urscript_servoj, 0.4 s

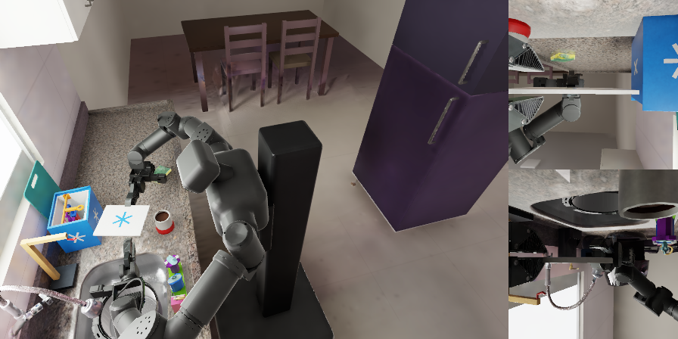R joints -60 -70 90 -67 66 -53 -72, 400 -278 139, 27 96 0, -1 0 100, 6. L joints 102 143 66 -89 146 26 -38, 393 -87 129, 2 -100 0, 0 0 100, 32. Camera 96 690 1164, -19 -70 -69, -96 26 0
servoj([-1.0526, -1.2252, 1.5741, -1.1723, 1.1468, -0.9276, -1.2644]) # right
rq_move(241) # right
servoj([1.7783, 2.4918, 1.1481, -1.5558, 2.5464, 0.4493, -0.6547]) # left
rq_move(180) # left

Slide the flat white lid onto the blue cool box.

servoj([-0.8663, -1.5865, 1.6117, -1.6673, 0.7810, -0.5360, -1.0240]) # right
rq_move(255) # right
